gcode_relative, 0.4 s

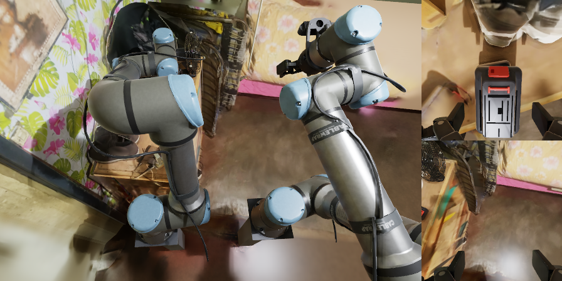R 375 -276 429, 48 2 -88, 3 -100 -1, 87. L 578 160 119, 0 1 -100, 87 -49 -1, 87. Camera -169 31 988, 48 -3 -87, -5 -100 1

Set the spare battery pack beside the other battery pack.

T2 G91 G1 X0.7 Y-1.9 Z-19.9 A-0.5 B-0.4 C-0.7 S87.5
